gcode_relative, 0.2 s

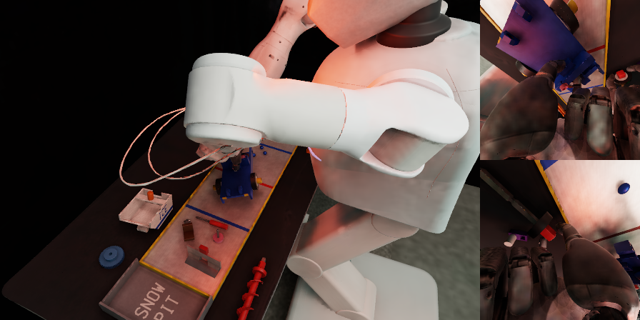R 486 -112 33, 6 -15 -99, -98 -19 -3, 33, tips -53 -73 197, -51 -115 199, -28 -77 96, -8 -81 90, 9 -89 81. L 367 30 95, 17 -1 -99, 34 -94 7, 25, tips -52 76 195, -50 110 195, -29 79 95, -10 81 92, 9 87 82. Camera 94 682 765, 27 -68 -68, -93 -36 0

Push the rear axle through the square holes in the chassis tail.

T1 G91 G1 X0.5 Y0.7 Z-0.6 A0.0 B0.0 C0.0 S0.0
T1 M100 (thumb) 4.9 -9.2 -3.8
T1 M100 (index) 4.2 9.4 -3.2
T2 G91 G1 X0.0 Y0.0 Z0.0 A0.0 B0.0 C0.0 S0.0
